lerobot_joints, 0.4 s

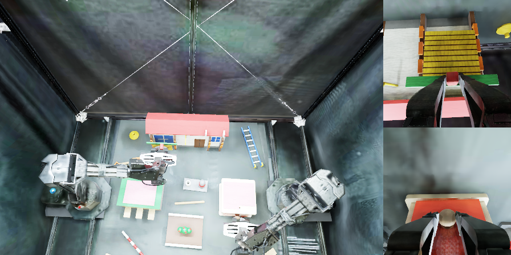R joints 36 3 34 -21 68 -39, -95 -218 66, 41 0 -91, 4 100 2, 20. L joints 7 2 23 48 68 77, 197 127 161, 69 1 -72, 1 100 2, 16. Camera -216 4 1238, 43 -1 -90, 2 -100 2
{"right_j1.pos": 36.3, "right_j2.pos": 2.9, "right_j3.pos": 34.3, "right_j4.pos": -20.7, "right_j5.pos": 68.4, "right_j6.pos": -39.4, "right_grip.pos": 30, "left_j1.pos": 6.8, "left_j2.pos": 2.2, "left_j3.pos": 22.7, "left_j4.pos": 47.8, "left_j5.pos": 67.5, "left_j6.pos": 76.8, "left_grip.pos": 24}

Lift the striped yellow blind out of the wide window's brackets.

{"right_j1.pos": 35.8, "right_j2.pos": 3.5, "right_j3.pos": 34.7, "right_j4.pos": -21.3, "right_j5.pos": 68.0, "right_j6.pos": -40.2, "right_grip.pos": 16, "left_j1.pos": 6.1, "left_j2.pos": 1.0, "left_j3.pos": 23.2, "left_j4.pos": 47.1, "left_j5.pos": 67.5, "left_j6.pos": 76.4, "left_grip.pos": 9}
